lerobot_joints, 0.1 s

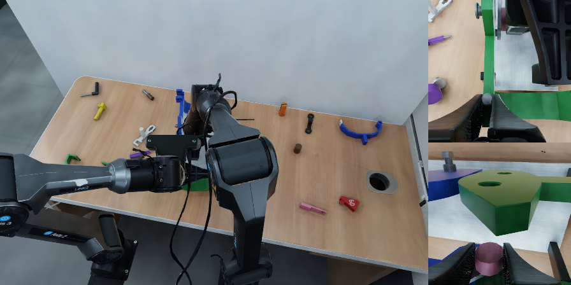R joints 23 101 -67 12 50 98, 314 38 77, 13 22 -97, -97 -19 -17, 29. L joints -57 68 -32 35 53 -88, 199 48 94, 48 10 -87, 21 -98 0, 11. Camera -178 -117 807, 56 11 -82, 20 -98 1
{"right_j1.pos": 23.5, "right_j2.pos": 100.9, "right_j3.pos": -66.5, "right_j4.pos": 11.7, "right_j5.pos": 49.5, "right_j6.pos": 97.7, "right_grip.pos": 32, "left_j1.pos": -56.9, "left_j2.pos": 68.3, "left_j3.pos": -31.8, "left_j4.pos": 35.2, "left_j5.pos": 52.6, "left_j6.pos": -87.9, "left_grip.pos": 12}

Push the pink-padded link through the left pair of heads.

{"right_j1.pos": 24.4, "right_j2.pos": 101.4, "right_j3.pos": -66.9, "right_j4.pos": 11.6, "right_j5.pos": 49.4, "right_j6.pos": 98.0, "right_grip.pos": 0, "left_j1.pos": -56.9, "left_j2.pos": 68.3, "left_j3.pos": -31.8, "left_j4.pos": 35.2, "left_j5.pos": 52.6, "left_j6.pos": -87.9, "left_grip.pos": 0}
